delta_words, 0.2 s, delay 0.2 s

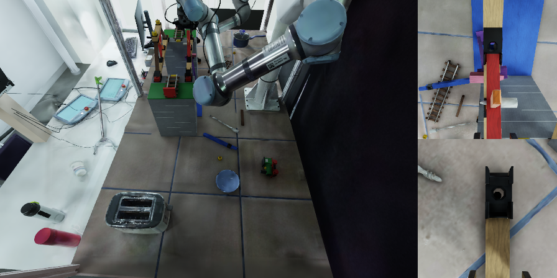R -160 967 1676, 0 100 0, -72 0 -69, 51. L -119 512 1119, -1 90 43, -100 0 -3, 34. Camera 1019, 1 82 57, 100 -1 0

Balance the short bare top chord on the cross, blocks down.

R right 1 down 28 near 1 tipaway 0 open 1 L right 0
